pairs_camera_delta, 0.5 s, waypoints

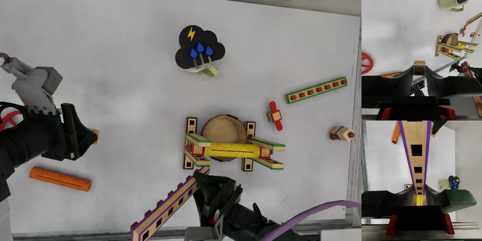R 32 132 472, -83 -31 47, 11 -91 -39, 31. L -199 26 480, 35 -33 87, 93 10 -34, 31. Camera 702, 16 5 -98

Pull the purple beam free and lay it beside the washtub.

R: position x=+56 y=+27 z=+64 rotation rx=-11.0 ry=+19.7 rz=+5.2 grip=-12 | L: position x=-62 y=-73 z=-41 rotation rx=+14.6 ry=-19.2 rz=+1.0 grip=-11
